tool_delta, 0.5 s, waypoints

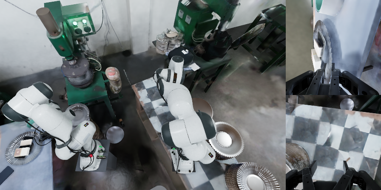R 217 1028 631, 0 100 0, -54 0 84, 70. L -803 1228 267, -76 41 -51, 37 91 19, 16. Camera 1245, 1 87 49, 100 -1 0

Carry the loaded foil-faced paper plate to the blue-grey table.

R500500500500500500499 L502503493501500500506
